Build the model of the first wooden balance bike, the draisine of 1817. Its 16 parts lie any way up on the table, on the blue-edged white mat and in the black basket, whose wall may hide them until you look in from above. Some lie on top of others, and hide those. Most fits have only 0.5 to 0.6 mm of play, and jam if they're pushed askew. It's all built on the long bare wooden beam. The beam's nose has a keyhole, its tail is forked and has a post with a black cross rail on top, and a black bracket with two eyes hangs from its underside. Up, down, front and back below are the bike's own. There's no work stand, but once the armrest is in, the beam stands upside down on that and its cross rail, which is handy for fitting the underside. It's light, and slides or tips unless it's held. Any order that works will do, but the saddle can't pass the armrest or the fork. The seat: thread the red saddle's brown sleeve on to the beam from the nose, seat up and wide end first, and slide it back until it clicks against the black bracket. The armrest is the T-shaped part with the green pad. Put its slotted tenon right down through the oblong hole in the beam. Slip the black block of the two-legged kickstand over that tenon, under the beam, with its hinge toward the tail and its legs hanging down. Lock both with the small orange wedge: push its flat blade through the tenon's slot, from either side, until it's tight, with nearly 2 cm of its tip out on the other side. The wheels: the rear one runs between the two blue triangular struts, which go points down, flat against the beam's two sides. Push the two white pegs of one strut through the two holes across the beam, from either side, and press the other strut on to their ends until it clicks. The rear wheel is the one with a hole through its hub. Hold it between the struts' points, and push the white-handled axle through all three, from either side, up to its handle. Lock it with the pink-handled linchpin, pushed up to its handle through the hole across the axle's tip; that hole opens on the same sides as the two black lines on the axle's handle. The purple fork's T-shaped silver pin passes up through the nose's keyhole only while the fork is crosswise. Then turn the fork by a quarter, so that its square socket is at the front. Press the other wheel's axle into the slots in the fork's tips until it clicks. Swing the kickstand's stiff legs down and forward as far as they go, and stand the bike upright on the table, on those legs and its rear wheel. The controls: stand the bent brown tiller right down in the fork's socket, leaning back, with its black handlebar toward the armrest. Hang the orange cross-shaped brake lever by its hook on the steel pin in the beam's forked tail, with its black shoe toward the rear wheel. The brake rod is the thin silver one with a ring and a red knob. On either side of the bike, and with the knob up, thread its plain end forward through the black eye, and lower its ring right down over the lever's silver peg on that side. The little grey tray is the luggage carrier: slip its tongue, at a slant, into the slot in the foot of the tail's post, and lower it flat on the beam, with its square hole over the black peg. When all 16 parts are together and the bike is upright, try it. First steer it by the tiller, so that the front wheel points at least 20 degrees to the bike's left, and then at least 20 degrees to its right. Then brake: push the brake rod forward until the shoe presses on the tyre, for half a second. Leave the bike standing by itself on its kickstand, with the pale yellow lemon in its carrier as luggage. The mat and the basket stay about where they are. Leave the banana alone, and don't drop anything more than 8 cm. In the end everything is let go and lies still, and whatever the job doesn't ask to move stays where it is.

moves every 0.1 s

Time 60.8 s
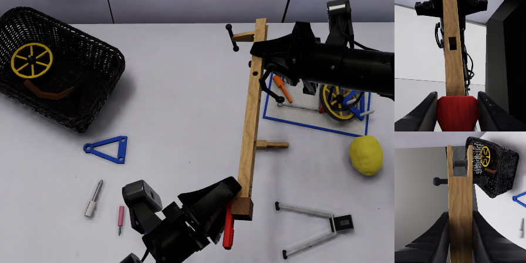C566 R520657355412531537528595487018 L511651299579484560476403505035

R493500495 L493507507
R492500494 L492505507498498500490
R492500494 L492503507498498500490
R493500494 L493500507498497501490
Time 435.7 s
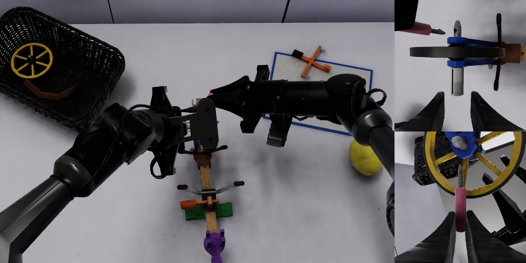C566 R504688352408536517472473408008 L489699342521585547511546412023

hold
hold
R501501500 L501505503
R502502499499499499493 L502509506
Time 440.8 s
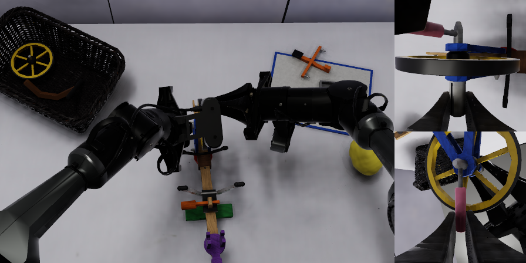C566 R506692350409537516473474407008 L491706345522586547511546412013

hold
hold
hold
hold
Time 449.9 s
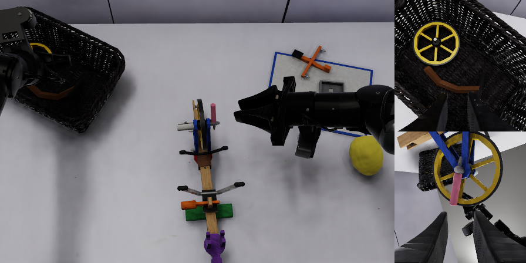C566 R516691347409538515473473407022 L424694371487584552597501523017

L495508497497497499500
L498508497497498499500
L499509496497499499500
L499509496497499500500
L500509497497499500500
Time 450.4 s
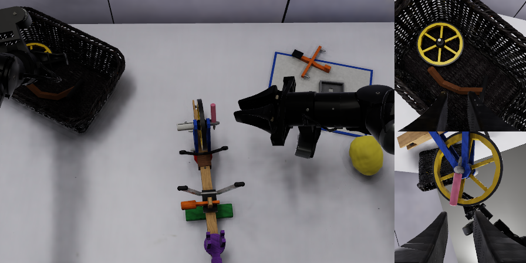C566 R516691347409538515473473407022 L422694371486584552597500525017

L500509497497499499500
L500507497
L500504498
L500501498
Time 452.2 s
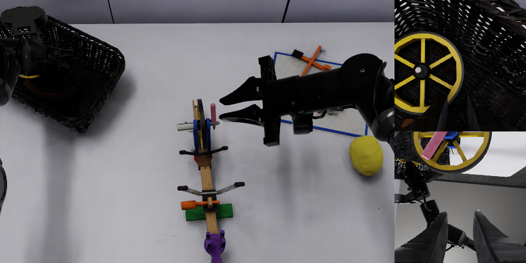C566 R509679341414551503502510400022 L419720390491588547598501517017

R489481490517487494500 L498511520504500500500
R489480489519486492500 L499504518505500500500
R489480488520485491500 L500499513504500500500
R490492488519485488500 L500494509504500500500
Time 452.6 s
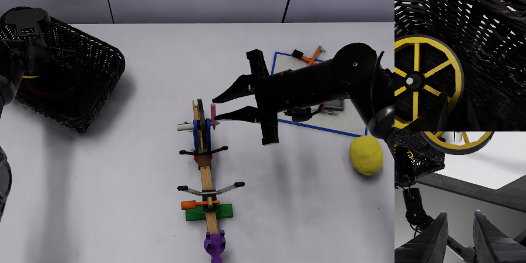C566 R506674338419559502517526405022 L419724392491588547599501517017

R492503488518485486500 L500491509504500500500
R494513488516486484500 L500491508504500500500
R495518489515486484500 L500492507504500500500
R496519491515486484500 L500493506503500500500
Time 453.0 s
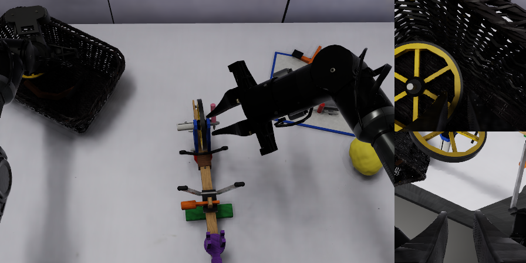C566 R505678334431572498537533413022 L419723394491587549599500517017

R497519494516486484500 L500495504
R498517496517486484500 L500496502
R498515499517486485500
R499513501518486485500
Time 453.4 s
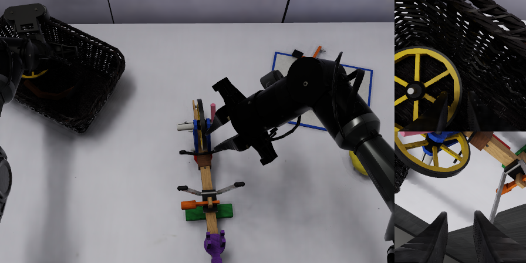C566 R505685330446584499556535425022 L419722395491586550599500517017

R499512502518486486500
R498510503518485486500
R498508504518485486500
R498506505518485486500
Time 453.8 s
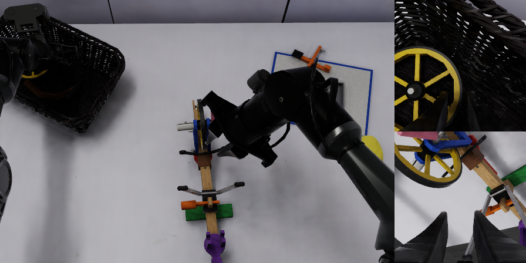C566 R506689329460592504572534440022 L419722395491586550599500517017

R498504506518485487500
R497502508518484487500
R496501508518484488500
R495499509519483488500
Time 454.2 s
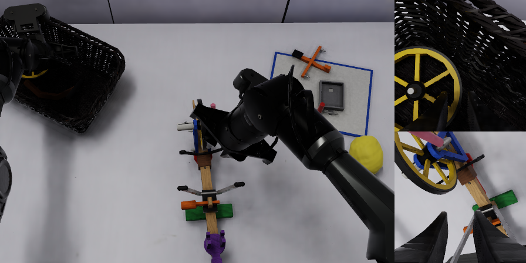C566 R507691330474596513586529457022 L419722395491586550599500517017

R494498510519483488500
R493496510519483488500
R493494510518483488500
R491491511519483489500
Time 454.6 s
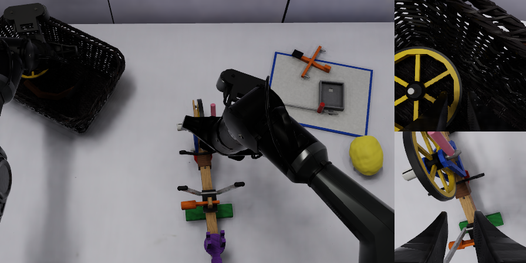C566 R507691332485596525595520477022 L419722395491586550599500517017

R490490511519483489500
R488488511519483490500
R487487510517484491500
R488488509514487493500
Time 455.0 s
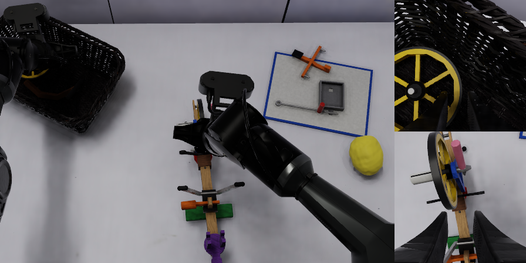C566 R506690334493592538599510494022 L419722395491586550599500517017

R488488508512489494500
R488488507512489495500
R487488507512488495500
R487490506511489496500
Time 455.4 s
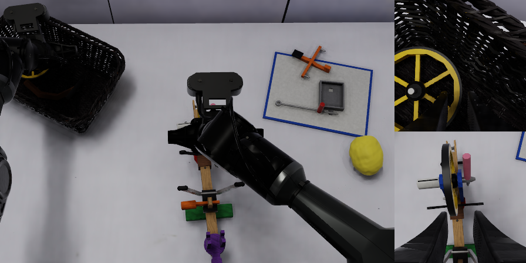C566 R504687335496589546600503504022 L419722395491586550599500517017

R489492504508492498500
R491494503505495499500
R492495502503496500500
R493496502503497500500
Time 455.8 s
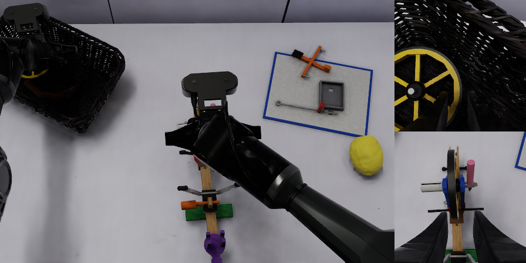C566 R504687336496587548600501507022 L419722395491586550599500517017

R493496502503497501500
R493496502502497501500
R495497502
R497498501
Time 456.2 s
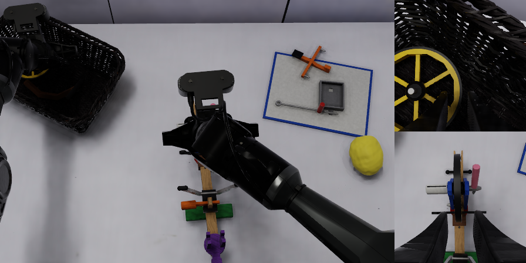C566 R502685336494586550599501510022 L419722395491586550599500517017

hold
hold
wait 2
R499509504 L500502501
R499516508 L500504502
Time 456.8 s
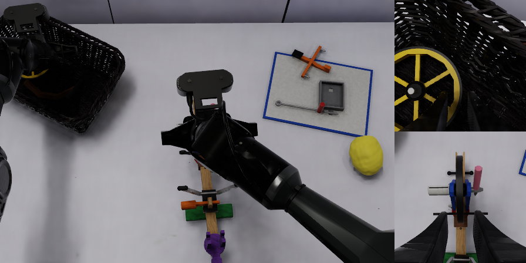C566 R501686337493586551599502511022 L419722395491586550599500517017

R499519509 L499505503
R501520509 L499506504
R504519509 L499507504
R505517509499502498500 L499507505500500499500
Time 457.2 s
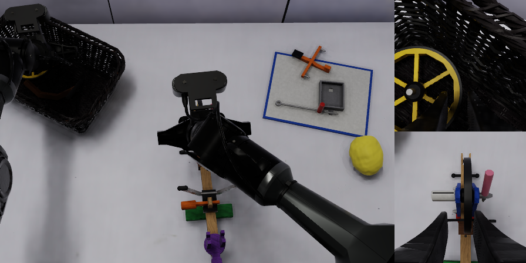C566 R499691339492586551599502512022 L419724395491586550599500517017

R506515507499502498500 L499506505
R506512506 L499504505
R506511506 L499503504
R506512507 L498503503
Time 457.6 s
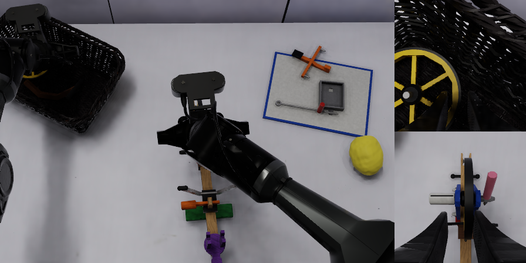C566 R499693340492586550599502512022 L419724396492586550598499518017

R506513507 L498503502
R507511506499502499478 L498503502
R507508504499502499478 L499502502
R507506503499502499491 L499501502
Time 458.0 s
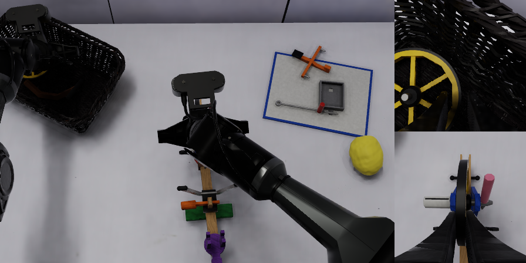C566 R499694341492586550599502512008 L419725396492586550598499517017

R506506502499502499494
R506506502499502499494
R506506502499502499494
R506506502
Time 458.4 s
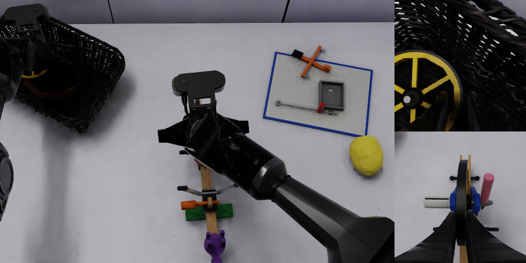C566 R499694342492586551599502512008 L418725396492586550598499517017

R506506502
R505505501
R505505501
R505505500
R504505500
R503504500
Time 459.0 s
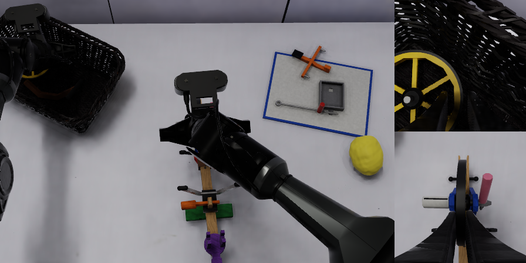C566 R500694342492586551599502511008 L418725396492586550598499517017

R502504500
R502504500
R502504500
R502504500
R502504500
R502504500
R502504500
R502504500
R502504500
R502504500
R502503500 L500502501
R501502500 L500505502
R501502500 L501506503
R501502500 L501507504
R501503500 L501506505500501501500
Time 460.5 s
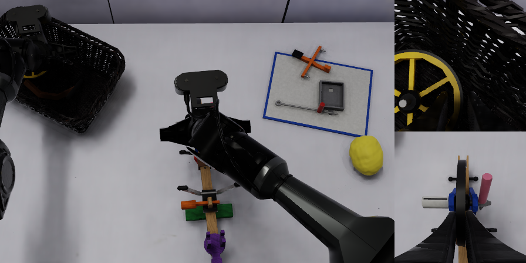C566 R500694342492586551599502511008 L418727397492586550598499517017

R501503500 L502505505
R501502500 L502503503
R501502500 L502501501
R501502500 L502500501500501501483
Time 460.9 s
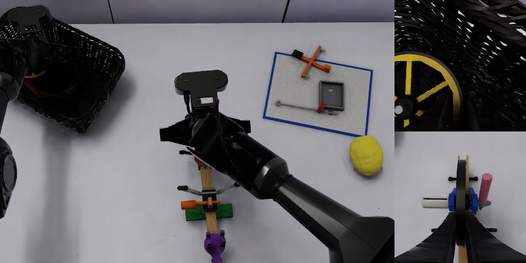C566 R500694342492586551599502511008 L418728398492586550598499517013

R501502500 L502500501500501501483
R501503500 L502500501500501501491
R501502500 L502500500500501501491
R501502500 L502500500500501500491
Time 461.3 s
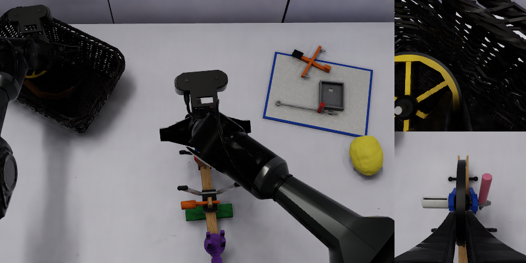C566 R500694342493586551599502511008 L419728398492586550599499517009

R501502500
R501502500
R501502500
R501503500
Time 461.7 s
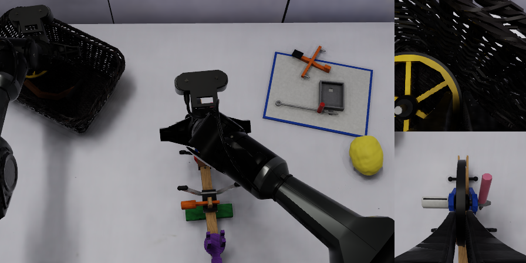C566 R500694342493586551599502511007 L419728398492586550599500516009

R501503499
R501502499
R501502500
R501502500
R501502500
R501503500
R501503500
R501502500
R501502500
R501502499 L501490498
R501502500 L503479497
R501503500 L506464491
R501502500 L509451487
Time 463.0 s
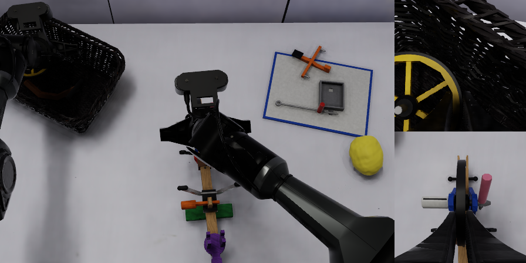C566 R500694342493586551599502511007 L420723397492586550599500516009

R501503500 L510440483
R501503499 L510436479
R501502499 L517441475501497497491
R501502500 L525445474502495495491
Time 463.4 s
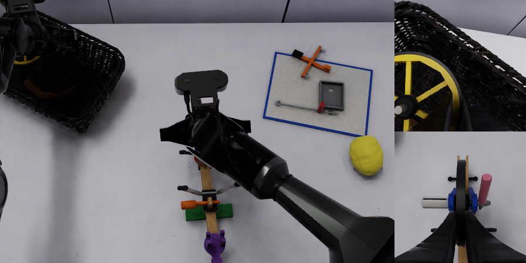C566 R500694342493586551599502511007 L424703392493585552599498517009

R501502500 L531457474504493492491
R501503500 L534469474504493491491
R501502500 L532477475504493491491
R501502500 L531479476505493490491
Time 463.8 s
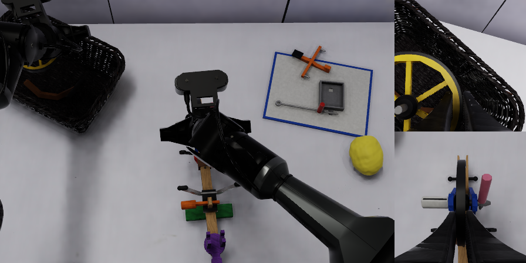C566 R500694342493586551599502511007 L435692383498584554596487524009

R501502500 L530478476506492490491
R501502500 L529477476506492490491
R501502499 L528478474506493489491
R501502499 L527479472506493489491
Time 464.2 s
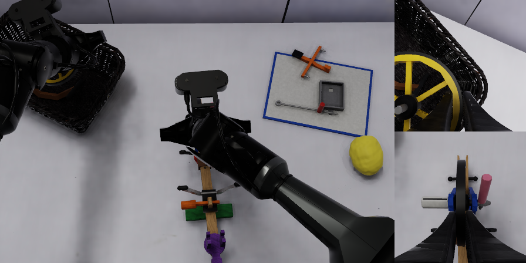C566 R500694342493586551599502511007 L445686374503581558592474531009

R501502500 L526481471506493489491
R501503500 L526483469506493488491
R501502500 L525484468505494487491
R501502499 L523485467505494487491
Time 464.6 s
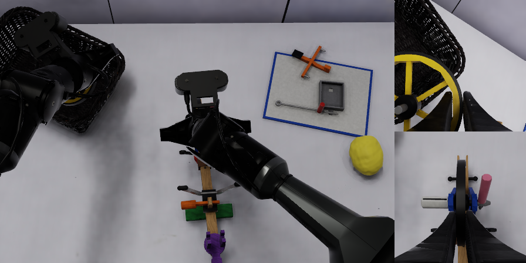C566 R500694342493586551599502511007 L454681363510578562585461536009

R501502499 L521487466504494487491
R501502500 L521489464504494486491
R501503500 L520490464504494486491
R501502500 L518493462504495485491
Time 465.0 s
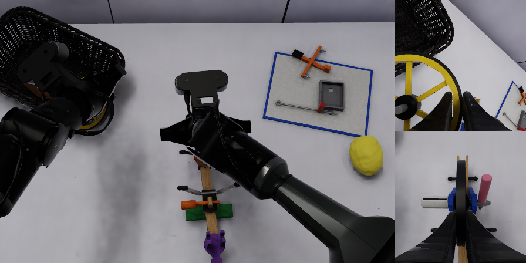C566 R500694342493586551599502511007 L461678351518574565574447541009

R501502499 L516494461503495485491
R501502499 L514496463503495486491
R500503499 L513498462502496485491
R500503500 L512500461501496484491
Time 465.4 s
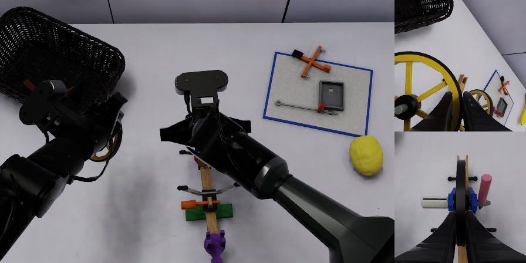C566 R500694342493586551599502511007 L466678336527569567560434544009

R501502500 L510501464501497485491
R501502500 L510503463500496484491
R500502500 L509505461499496483491
R500502500 L507506465499497485491
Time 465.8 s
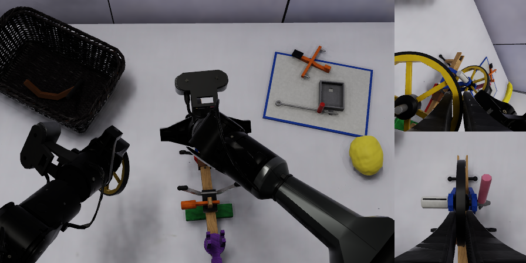C566 R500694342493586551599502511007 L468680324535565567547426548009

R500502499 L505508465499498485491
R500502499 L505511464499498484491
R501502500 L504510468499498485491
R500503500 L513507472498501484491
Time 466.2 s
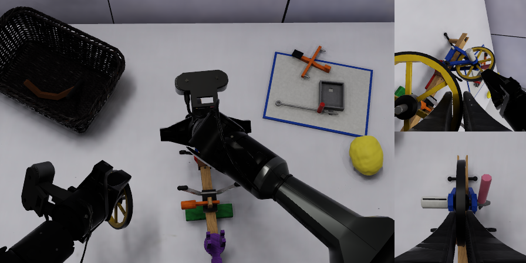C566 R500694342493586551599502511007 L470683313544561566532420552009

R500502500 L522504474499504482491
R500502500 L533495481500507482491
R500502500 L539488487501508482491
R500502500 L539483493502508485491
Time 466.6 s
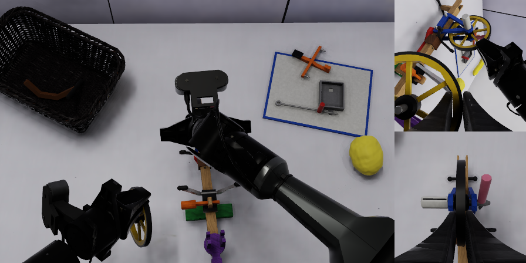C566 R500694342493586551599502511007 L479681306560550562520415550009

R500502500 L540482495502507485491
R500502500 L540483494501507485491
R500502500 L538483495502506485491
R500502500 L538479494502506484491
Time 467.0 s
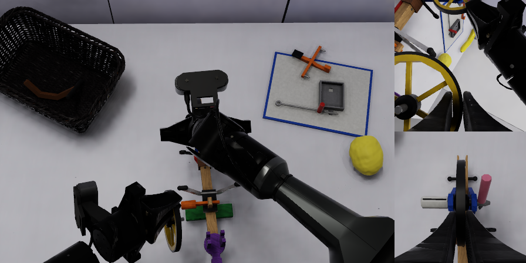C566 R500694342493586551599502511007 L492678303572541557510414549009

R500502500 L537479494502505484491
R500502499 L535478494502505485491
R500502499 L529488496503504487491
R500502500 L523498497503503489491
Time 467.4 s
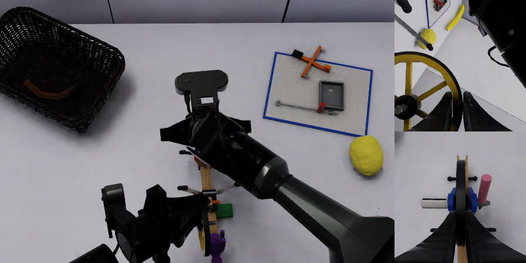C566 R500694342493586551599502511007 L502673301580528553499412548009

R500502500 L518504496502502491491
R500502500 L512506497501501494491
R500502499 L506508498500500497491
R500502500 L502509500
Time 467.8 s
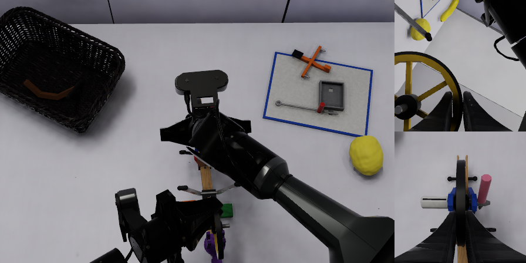C566 R500694342493586551599502511007 L506675300582523553493412548009

R500502500 L501511500
R500502500 L501511500
R500502500 L500510500
R500502500 L500510499
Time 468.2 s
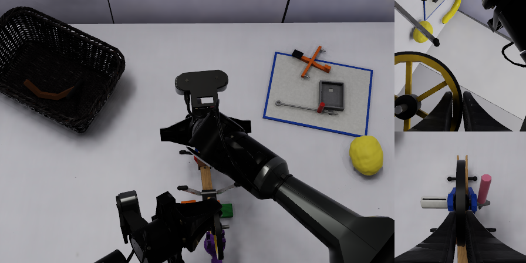C566 R500694342493586551599502511007 L506678301582523553493413548009

R500502499 L501508499
R500502500 L501505500
R500502500 L501503499
R500502500 L501502499
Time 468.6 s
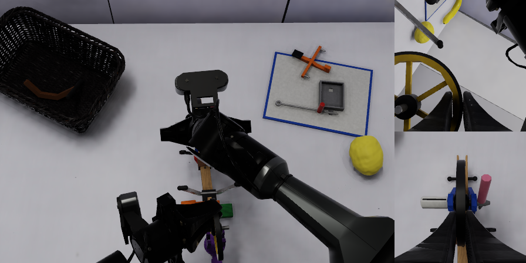C566 R500694342493586551599502511007 L506679301582523553493413548009

R500502500 L500502499
R500502499 L500502499
R500502500 L500502500
R500502500
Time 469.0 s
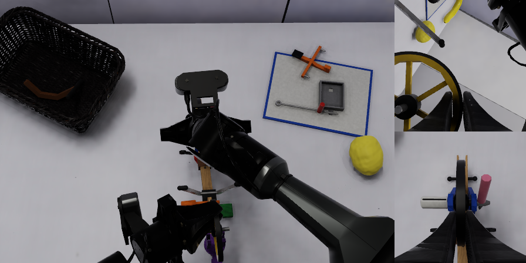C566 R500694342493586551599502511007 L506679300582523552494412548009

R500502499
R500502499
R500502500
R500502500
R500502500
R500502500
R500502500 L501507499501501501491
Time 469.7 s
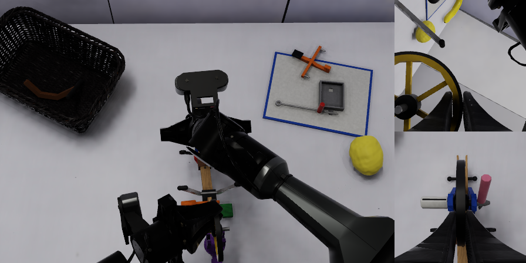C566 R500694342493586551599502511007 L506680300582523552494412548009

R500502499 L502512498
R500502500 L502511498
R500502500 L501510499
R500502500 L501508499
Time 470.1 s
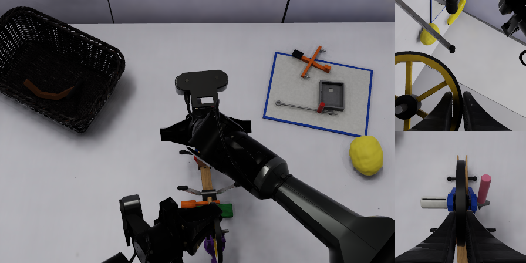C566 R500694342493586551599502511007 L506684300582523552495412547009

R500502500 L501508499
R500502500 L501508499
R500502499 L501507499
R500502500 L501508499
